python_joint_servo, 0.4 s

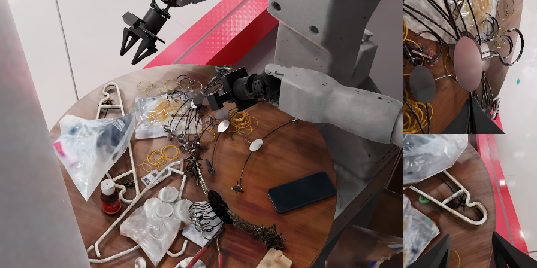R joints 34 -12 -14 127 -15 -39 4, 405 -343 105, 82 -1 -57, 0 -100 0, 44. L joints 35 44 -81 -120 117 21 -37, 307 -80 80, 4 -68 -73, -22 -72 66, 2. Camera 1175 678 1459, -43 -41 -81, -70 72 0
right.servo_j([0.601, -0.213, -0.239, 2.215, -0.265, -0.686, 0.066])
right.gripper.move(0.044)
left.servo_j([0.615, 0.771, -1.421, -2.099, 2.048, 0.360, -0.640])
left.gripper.move(0.002)

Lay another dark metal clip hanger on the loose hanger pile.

left.servo_j([0.602, 0.702, -1.448, -1.984, 2.001, 0.399, -0.531])
left.gripper.move(0.000)
